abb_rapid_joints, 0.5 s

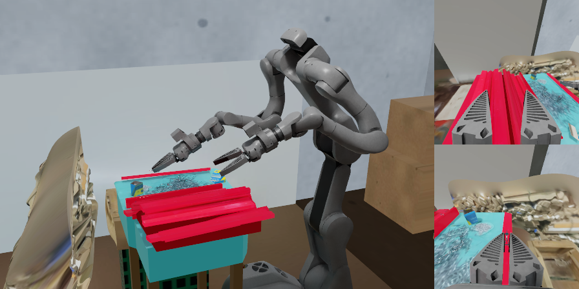R joints -63 -8 -8 -123 18 -49 -22, 590 -213 46, 85 -6 -53, -8 -100 -1, 13. L joints 93 19 -13 -166 -36 57 17, 432 204 196, 88 -12 -46, -14 -99 -1, 99. Camera 992 1679 865, -33 -88 -34, -94 35 0
T_ROB_R: MoveAbsJ [-62.7,-7.7,-7.6,-122.8,18.4,-49.1,-21.8], vmax, fine, tool0;
T_ROB_R: g_MoveTo 12.6;
T_ROB_L: MoveAbsJ [93.5,19.3,-13.1,-166.0,-35.7,57.4,16.9], vmax, fine, tool0;
T_ROB_L: g_MoveTo 98.9;

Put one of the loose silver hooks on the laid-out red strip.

T_ROB_R: MoveAbsJ [-62.7,-6.8,-7.4,-121.5,16.3,-47.7,-20.3], vmax, fine, tool0;
T_ROB_R: g_MoveTo 0.0;
T_ROB_L: g_MoveTo 99.9;
